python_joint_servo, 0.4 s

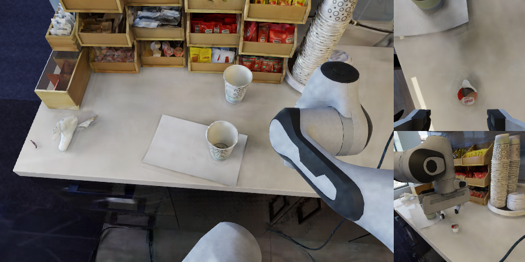R joints -126 46 94 -143 -56 120 -17, 377 -225 102, -2 1 -100, 95 -32 -3, 54. Camera -6 4 804, 49 5 -87, 9 -100 0
arm.servo_j([-2.191, 0.802, 1.639, -2.492, -0.980, 2.099, -0.304])
arm.gripper.move(0.054)

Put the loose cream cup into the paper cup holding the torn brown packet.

arm.servo_j([-2.135, 0.806, 1.559, -2.470, -1.041, 2.148, -0.350])
